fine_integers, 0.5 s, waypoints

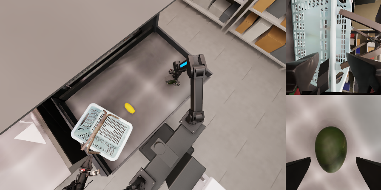R 277 -514 72, -2 1 -100, -86 50 2, 79. L 335 421 206, 51 -80 -33, 9 -33 94, 54. Camera 230 -29 1079, 16 -17 -97, -74 -68 0
27707,-51362,7244,15604,-27173,-316,7904,33516,42051,20615,18807,4478,4489,5370

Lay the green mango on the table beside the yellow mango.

27801,-51433,3125,15835,-27071,-130,4656,33527,42059,20627,18800,4481,4492,5290
